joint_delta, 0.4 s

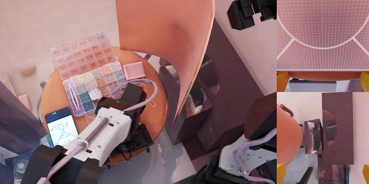R joints -41 91 109 -88 -17 -35, 274 -353 301, 45 1 -89, -3 -100 -3, 94. L joints -43 93 48 -47 2 -44, 174 12 15, -4 0 -100, 1 -100 0, 90. Camera -24 55 785, 41 -17 -90, -39 -92 0

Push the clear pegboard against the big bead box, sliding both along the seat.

L507503512503489513501
